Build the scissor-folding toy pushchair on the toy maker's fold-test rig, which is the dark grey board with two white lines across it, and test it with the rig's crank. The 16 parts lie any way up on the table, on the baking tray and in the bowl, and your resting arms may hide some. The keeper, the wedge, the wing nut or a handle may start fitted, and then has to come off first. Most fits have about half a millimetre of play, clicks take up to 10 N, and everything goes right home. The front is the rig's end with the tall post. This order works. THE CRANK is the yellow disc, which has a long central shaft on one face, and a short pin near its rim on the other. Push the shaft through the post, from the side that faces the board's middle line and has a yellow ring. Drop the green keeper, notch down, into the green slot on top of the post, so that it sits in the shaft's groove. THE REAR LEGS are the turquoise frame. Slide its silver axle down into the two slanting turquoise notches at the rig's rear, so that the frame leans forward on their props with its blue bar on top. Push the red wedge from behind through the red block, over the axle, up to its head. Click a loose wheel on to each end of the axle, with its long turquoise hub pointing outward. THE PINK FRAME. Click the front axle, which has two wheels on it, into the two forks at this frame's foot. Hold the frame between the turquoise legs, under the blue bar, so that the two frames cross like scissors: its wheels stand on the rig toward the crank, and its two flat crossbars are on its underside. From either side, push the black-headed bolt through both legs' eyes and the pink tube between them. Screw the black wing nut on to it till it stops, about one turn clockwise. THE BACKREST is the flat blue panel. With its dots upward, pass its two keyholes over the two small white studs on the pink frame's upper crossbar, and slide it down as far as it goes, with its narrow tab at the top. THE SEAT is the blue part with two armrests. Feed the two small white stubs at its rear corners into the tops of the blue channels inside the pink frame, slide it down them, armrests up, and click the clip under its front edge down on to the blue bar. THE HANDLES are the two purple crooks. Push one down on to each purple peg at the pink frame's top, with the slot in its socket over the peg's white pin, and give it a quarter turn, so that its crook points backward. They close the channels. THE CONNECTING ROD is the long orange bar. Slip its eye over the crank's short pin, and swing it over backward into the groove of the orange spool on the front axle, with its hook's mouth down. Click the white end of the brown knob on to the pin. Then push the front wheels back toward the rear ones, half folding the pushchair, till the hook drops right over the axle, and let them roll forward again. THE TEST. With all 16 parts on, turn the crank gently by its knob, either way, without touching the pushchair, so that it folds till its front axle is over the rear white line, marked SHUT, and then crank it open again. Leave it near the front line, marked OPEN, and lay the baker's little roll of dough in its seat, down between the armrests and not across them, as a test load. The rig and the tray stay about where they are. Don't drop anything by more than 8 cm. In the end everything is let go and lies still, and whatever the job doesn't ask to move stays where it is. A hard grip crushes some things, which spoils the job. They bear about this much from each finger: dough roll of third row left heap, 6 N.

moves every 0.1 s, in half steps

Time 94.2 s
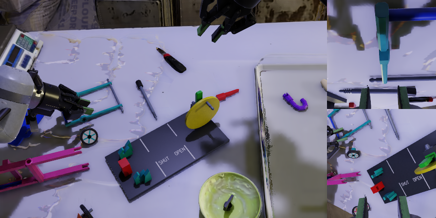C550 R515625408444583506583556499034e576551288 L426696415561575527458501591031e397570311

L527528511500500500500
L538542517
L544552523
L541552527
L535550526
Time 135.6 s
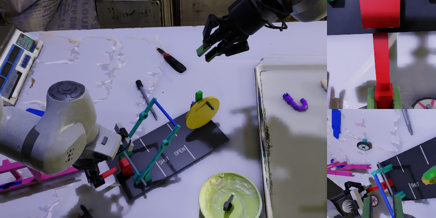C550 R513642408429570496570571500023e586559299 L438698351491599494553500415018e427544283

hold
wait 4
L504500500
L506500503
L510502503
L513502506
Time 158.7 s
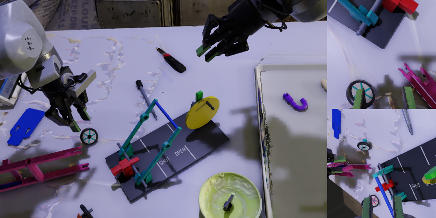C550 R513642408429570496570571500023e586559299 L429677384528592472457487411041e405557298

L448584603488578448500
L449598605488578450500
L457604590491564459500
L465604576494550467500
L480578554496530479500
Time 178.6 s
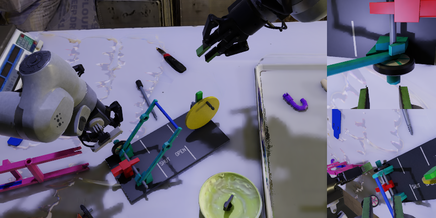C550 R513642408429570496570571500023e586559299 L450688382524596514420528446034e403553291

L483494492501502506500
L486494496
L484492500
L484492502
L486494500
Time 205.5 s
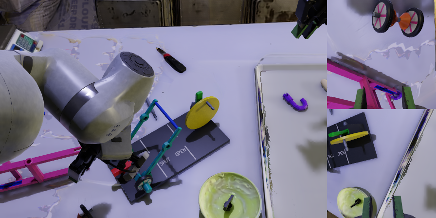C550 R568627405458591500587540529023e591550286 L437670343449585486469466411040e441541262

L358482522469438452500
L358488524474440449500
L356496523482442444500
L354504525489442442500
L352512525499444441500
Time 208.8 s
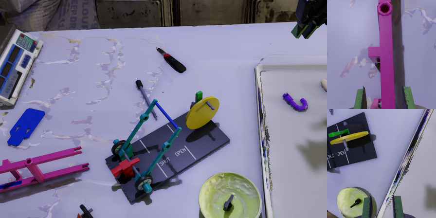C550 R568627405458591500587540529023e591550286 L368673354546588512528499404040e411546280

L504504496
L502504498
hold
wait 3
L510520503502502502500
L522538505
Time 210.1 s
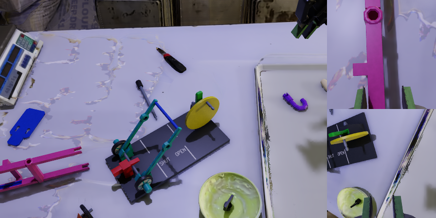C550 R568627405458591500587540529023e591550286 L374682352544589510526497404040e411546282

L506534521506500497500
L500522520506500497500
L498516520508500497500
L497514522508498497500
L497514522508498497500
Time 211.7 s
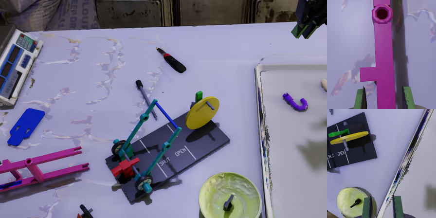C550 R568627405458591500587540529023e591550286 L375686355545588513526501403040e410548285

L502500498498500498461
L502498498498500498461
L502498498498500498476
L502498498498500498481
L502498498498500498481
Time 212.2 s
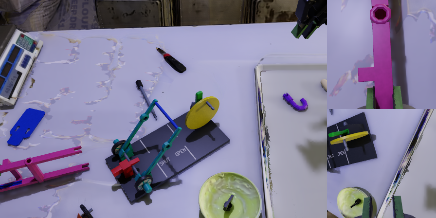C550 R568627405458591500587540529023e591550286 L375686355545588513526500403019e409548285

L500498498500498500481
hold
hold
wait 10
R475498489498506500509 L502474500
R450494478496512500509 L502448500
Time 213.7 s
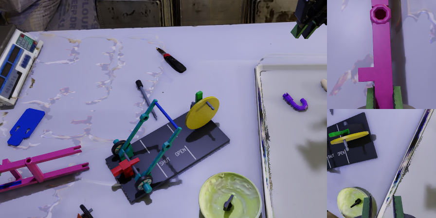C550 R568627405458591500587540529024e591550286 L375686355545588513527500404019e409548285

R410490459492524499508 L520418498493496495490
R378484441490532497500 L543396493485492490490
R362482427488538497500 L576394489472486485490
R359480417489540495500 L600404486460482479490
R363482413491542495500 L618416486452478476490
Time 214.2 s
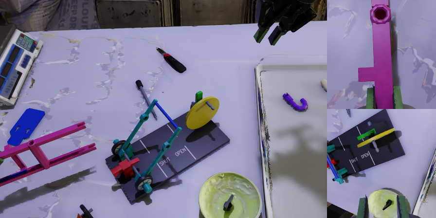C550 R544624398459591498591541512032e585547281 L387669355554584509538486409019e416544277

R371484414491544495500 L625426484450478476490
R373488415491544495500 L621432484448476476490
R375490417488544497500 L618430486448476476490
R375490419490544497500 L618428488450474476490
R376490423490542497500 L622422494453472474490
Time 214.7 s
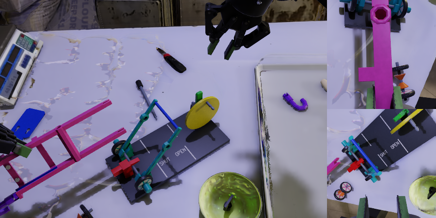C550 R517620385462592499592538488032e578544272 L411657353568573495547451427019e422542273

R376490425490542497500 L625420497453470472490
R376490425490542497500 L627420497453470472490
R378492427491542495500 L627422495453470472490
R379492429491542493500 L628424493453470472490
R383494432491542491500 L630426489453468472490
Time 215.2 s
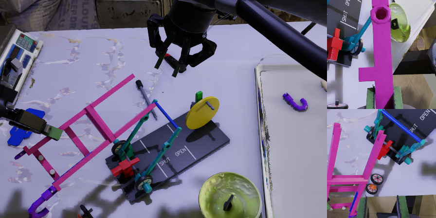C550 R490618372462592499587535464032e574543268 L434643354582557491548424456019e426541270

R383492436491542491500 L631426485453468472490
R397490448493538493500 L631426483453468472490
R410490461495532493500 L631426481453470472490
R444496483498522496500 L615434481459474475490
R471502503500514498500 L599442483464478480490
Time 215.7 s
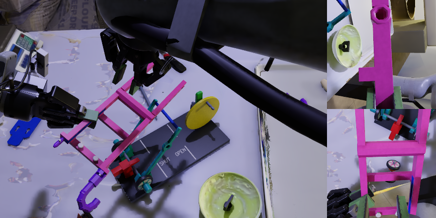C550 R473615361465594500580530448032e571543267 L458631354592538495538408489019e431540264

R490506513502510498500 L562462485477486487490
R498508516502508498500 L534476486487492492490
R500506514502508498500 L513486489494496497490
R501504512504506496500 L507488493
R501502508502504498500 L505490495
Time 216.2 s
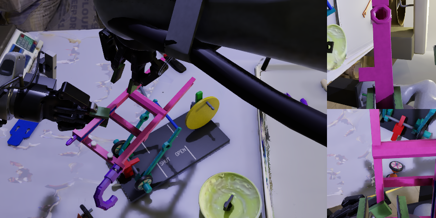C550 R472616362465594501579530446032e570544268 L463628352594535496535406498019e433540260

R500502504 L504490496
L504490496
L504492496
L502494496
L502498498
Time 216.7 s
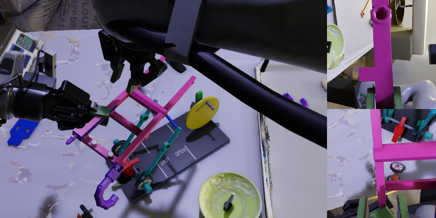C550 R472616362465594502578530445032e570544268 L463627352594534497534406498019e434540259

hold
hold
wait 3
R490522501
R481544504500496498500
R475564505
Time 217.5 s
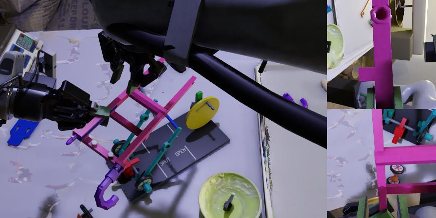C550 R471618363466594502579530446032e570544270 L464627352594534497534406498019e434540259

R471576503498496498500
R474574501
R476568497
R485546494
R493528491
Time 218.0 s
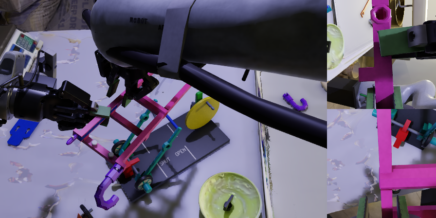C550 R467629365466594499580529447032e569547277 L464627352594534497534406498019e434540259

R499512490
R503506490
R503504488
R503504488
R503506490
R507504493
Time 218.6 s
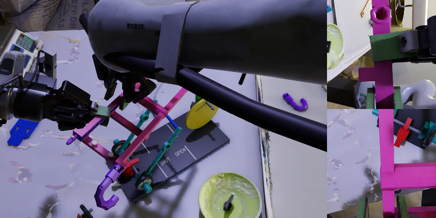C550 R465631364466594499580529447032e568547277 L464627352594534497534406498019e434540259

R511502495
R512498497
R508496499
R504496498
hold
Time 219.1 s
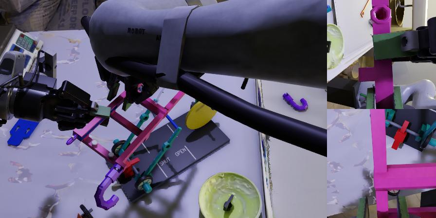C550 R467630363467594501580528447032e568547276 L464627352594534497534406498019e434540259

hold
hold
hold
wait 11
R496500502498500502468
R496500500498500502468
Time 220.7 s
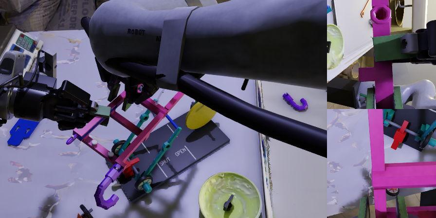C550 R467631363467594501580528447022e568547275 L464627352594534497534406499019e434540259

R496500502498500502470
R498500500498500502486
R498498500500500502488
R498498500500500502488
R498498500500500502488
hold
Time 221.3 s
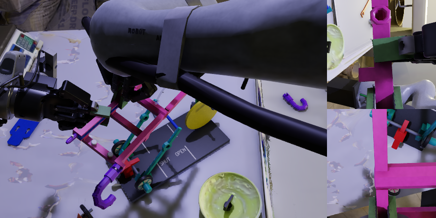C550 R467631363466594501579529446012e568547276 L464627352594534497534406499019e434540260

hold
hold
hold
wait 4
L500500498500502500514
L500500498500502500513
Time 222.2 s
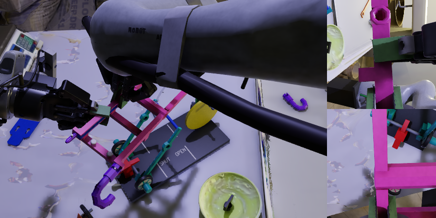C550 R467631363466594500579529446012e568547276 L464627352594534497534406498022e434540260

L500500498500502500513
L500500496500502500508
R504500502 L500502496
R506500503 L500502496
R506500503 L500502496
R506500503 L500502496
R506500503 L500502496
R506500503 L500502496
R506500503 L500504496
R506500503 L472494499
R506500503 L443484501
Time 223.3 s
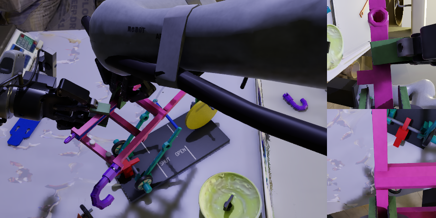C550 R466630363465594500579529446012e568547276 L463626352594534496534406498032e433540260

R504500500 L415474504
L397468506500498502500
L419478507
L449488502
L476498499
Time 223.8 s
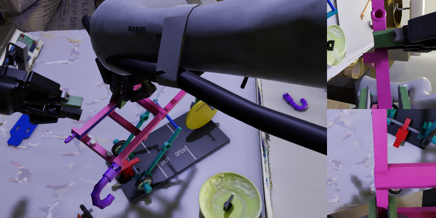C550 R466630363465594500579529446012e568547276 L450621353594533498533406498032e431540262

L491502495
L491502495
L491502495
L492502497
L494500497
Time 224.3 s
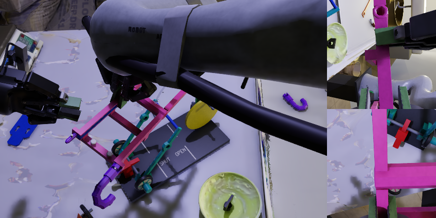C550 R466631363466594500579529447012e568547276 L450622353594534497534406498032e430540262

L496500500
hold
hold
hold
hold
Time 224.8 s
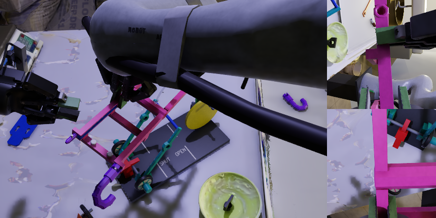C550 R466631363466594501580529447012e568547276 L449622353594534497534406498032e430540262

hold
hold
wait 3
R517486508 L493522491503506506518
R534470516 L486546484506514515518
R563444530 L473582473511524525517
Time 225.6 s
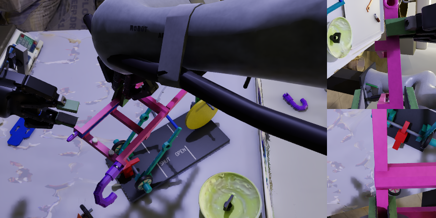C550 R469629364466594502579529446012e569546274 L448625350592538493538408496047e430540263

R586422538 L465610470518530534505
R598404544 L462628467522536537500
R596394543496496504490 L462634465524538539500
R592392543495496505490 L462636461524540539500
R586396542493496507490 L465638458523540541500
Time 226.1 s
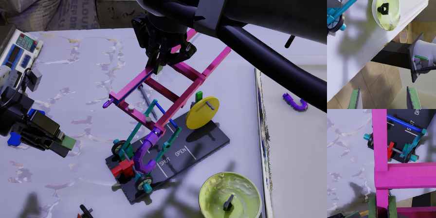C550 R489614373470595504580527446012e573544269 L439647344577560478556421476050e429541268

R582398542493496509490 L469636454523540541500
R579400544493494509490 L470636450523540541500
R568412538495494509490 L470636448525540541500
R554422535495494509490 L468636446525540541500
R526448521495494511490 L468636446525542541500
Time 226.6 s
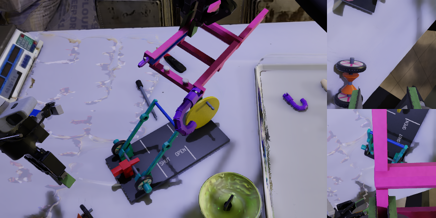C550 R506598380471596504579527445012e575543269 L431672336551581471565441452050e430541270

R503468510493494511490 L466634444523542541500
R489484505493494511490 L472618450520536537500
R484492502493494509490 L477600455519532530500
R483492504495494509490 L488564468514522520500
R483492504495494509490 L494536479509514511500
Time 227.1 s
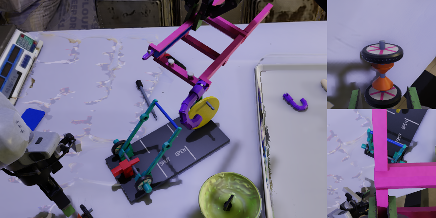C550 R507596380469595503579527446012e576543269 L426690330529591471564459435050e430541272

R487492507495494509490 L497516488507508507500
R491496509495496505490 L499508494505504505500
R495500509 L499506492506504503500
R497500508 L501506492506504503500
L501504490
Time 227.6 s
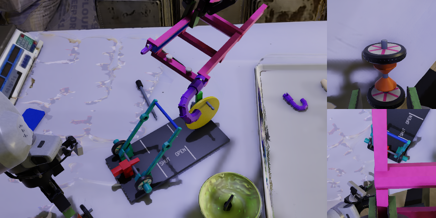C550 R505596382466594500580529447012e576544272 L426692329527592472563461433050e430541273

L501502492
R499498494 L499498494
R499498494 L496494498
R499500494 L498492500
R500500496 L498492500
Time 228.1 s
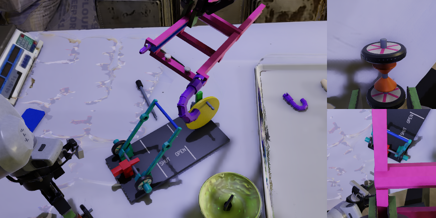C550 R505595382466594500580529447012e576545273 L426693329526593473563462432050e430541272

R504500496 L500494500
R504500498 L502496498
R506500499
R506500499
R504500498
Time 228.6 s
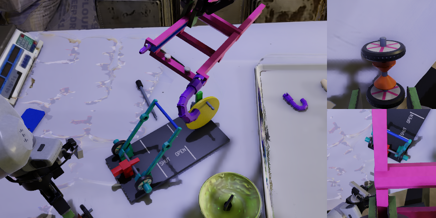C550 R505595382466594500580529447012e576544273 L426692328526593474563463432050e431541271

R504500496
R502502496
R502504496
R502504496
R502506498
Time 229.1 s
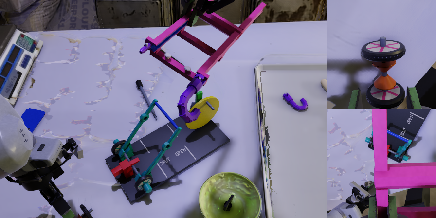C550 R505595381466594500580529447012e576544272 L426692328526593474563463432050e431541271

R502506498
R502504498
hold
hold
hold
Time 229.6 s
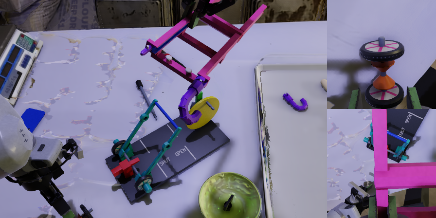C550 R505596381467594500580528447012e576544272 L426692328526593473563463432050e431541271

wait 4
L506520499
L513540493
L518558488
L520574486
L520576484
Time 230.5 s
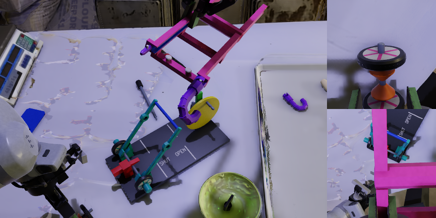C550 R505595381467594500580528447012e576544272 L428697327527592473564462433050e429542275

L518572484
L511552489
L507534495
L502520498
L502512502
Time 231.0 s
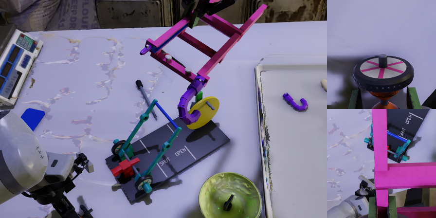C550 R505595381467594500580528447012e576544272 L430704325527592472563461433050e427544283

L502508500
L500506498
L500504496
L500502496
hold
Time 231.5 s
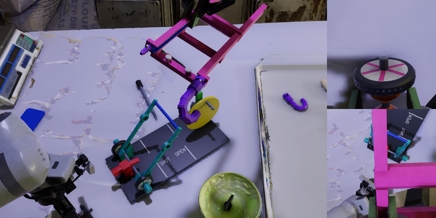C550 R505595381467594500580528447012e576544272 L430705325526593473563462432050e427544283

hold
hold
hold
L500500502498500502460
L500500502498500502460
L500500502498500502460
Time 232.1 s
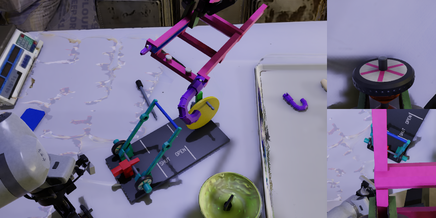C550 R505595381467594500580528447012e576544272 L430705325526593473563462432028e427544283

L498500502498500502467
L498500502498500502478
L498500502498500502478
L498500502498500502478
hold
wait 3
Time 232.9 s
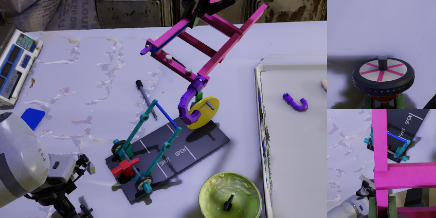C550 R505595381467594500580528447012e576544272 L430705325526593473563463432022e427544283

hold
hold
hold
hold
hold
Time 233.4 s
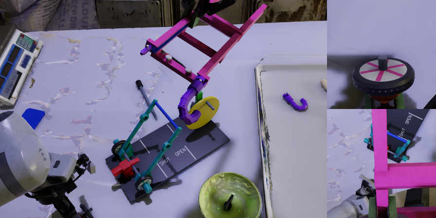C550 R505595381467594500580528447012e576544272 L430705325525593473563463432022e427544283

hold
hold
hold
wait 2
R491516495508486499490 L498474500
R483530490514472498490 L498448500
